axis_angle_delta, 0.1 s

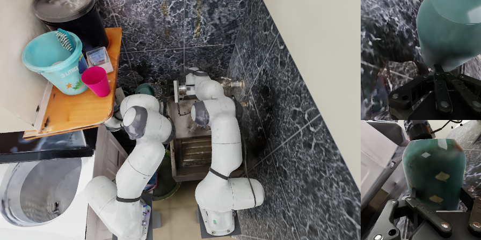R 689 90 300, 1 100 -1, 77 0 64, 81. L 692 203 305, 68 -62 -40, -65 -25 -72, 1. Camera -83 -37 1313, 47 -3 -88, -9 -100 -1

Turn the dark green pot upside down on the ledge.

right position: 0.2 2.3 1.2; rotation: 0.08 1.00 0.02 23.8; gripper: 8.0
left position: -0.1 -2.7 1.0; rotation: -0.42 -0.03 -0.91 3.8; gripper: 0.0
